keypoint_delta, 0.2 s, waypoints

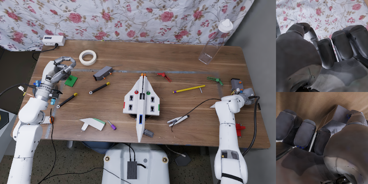R 637 920 450, 4 86 50, -99 -2 12, 47, tips -42 -140 234, -41 -199 237, -13 -144 135, 8 -147 132, 28 -154 129. L -274 597 433, 94 -2 33, -31 25 91, 0, tips -50 162 218, -53 167 220, -25 147 126, -5 154 128, 13 161 121. Camera 947, 1 90 43, 100 -1 0

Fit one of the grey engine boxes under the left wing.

R501474501456499506548501495t500500500i500500500 L500500500500500500500500500t500499500i500499500
